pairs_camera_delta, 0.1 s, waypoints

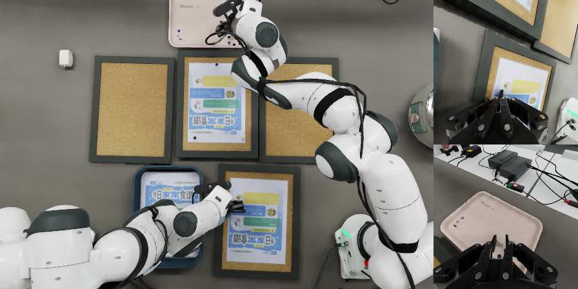R 32 -452 1254, -31 -41 86, 84 -54 5, 26. L 64 214 1227, 42 0 91, 89 -21 -42, 0. Camera 1267, 0 -9 -100

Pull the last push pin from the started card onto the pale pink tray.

R: position x=+15 y=+17 z=-23 rotation rx=-1.3 ry=+0.8 rz=+0.7 grip=-1 | L: position x=-4 y=-2 z=+6 rotation rx=-0.1 ry=-0.9 rz=+0.2 grip=+1
